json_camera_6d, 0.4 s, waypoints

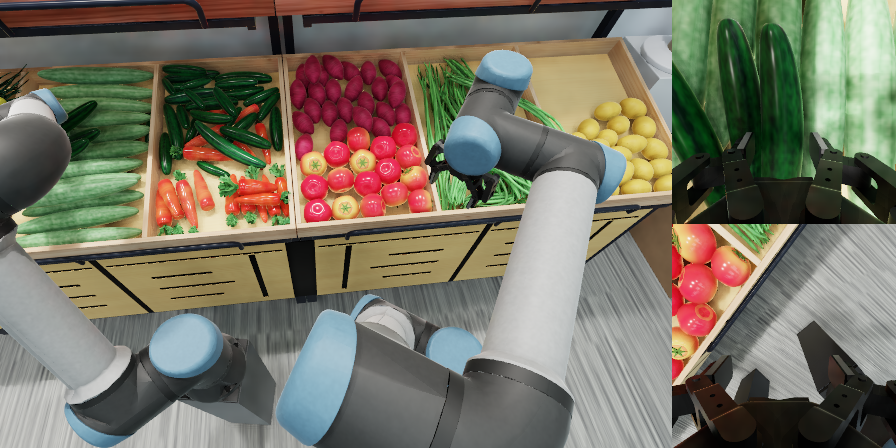R 242 -67 807, -3 56 83, 72 59 -37, 85. L -771 -198 1051, 18 19 97, 19 96 -22, 49. Camera 1539, 2 -53 -85
{"right": {"position": [0.242, -0.067, 0.807], "rotation": [0.696, -0.587, 0.414, 0.718, 0.589, -0.372], "gripper": 0.085}, "left": {"position": [-0.771, -0.198, 1.051], "rotation": [0.965, -0.226, -0.136, 0.193, 0.956, -0.221], "gripper": 0.049}}

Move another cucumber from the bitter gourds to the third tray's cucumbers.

{"right": {"position": [0.242, -0.067, 0.807], "rotation": [0.696, -0.587, 0.414, 0.718, 0.589, -0.372], "gripper": 0.085}, "left": {"position": [-0.768, -0.196, 1.060], "rotation": [0.965, -0.226, -0.132, 0.192, 0.954, -0.229], "gripper": 0.017}}
